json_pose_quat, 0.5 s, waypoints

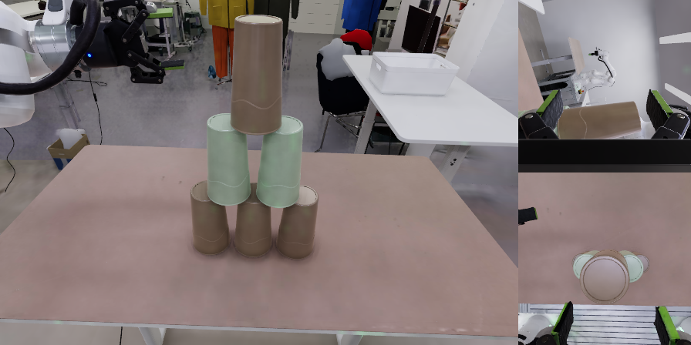R 341 -4 535, 31 0 -95, -2 -100 0, 83. L 474 151 426, 14 -99 6, -18 4 98, 83. Camera -79 4 555, 79 -1 -61, 1 -100 3
{"right": {"position": [0.341, -0.004, 0.535], "rotation": [0.001, 0.987, -0.009, 0.158], "gripper": 0.083}, "left": {"position": [0.474, 0.151, 0.426], "rotation": [0.720, 0.684, -0.013, 0.116], "gripper": 0.083}}

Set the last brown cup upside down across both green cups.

{"right": {"position": [0.337, -0.006, 0.543], "rotation": [0.001, 0.988, -0.010, 0.154]}, "left": {"position": [0.473, 0.151, 0.425], "rotation": [0.718, 0.687, -0.012, 0.116]}}
